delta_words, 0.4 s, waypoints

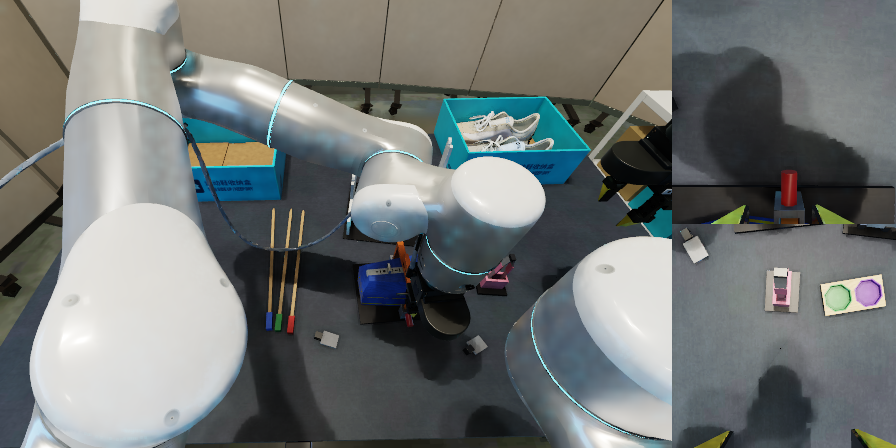R 529 443 380, 0 100 0, -1 0 100, 61. L 178 614 253, 2 100 0, -100 2 -9, 34. Camera 736, 0 79 61, 100 0 0

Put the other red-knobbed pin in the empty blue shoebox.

R right 0 tipaway 0 open 1 L left 7 down 84 away 7 tipleft 1 open 1
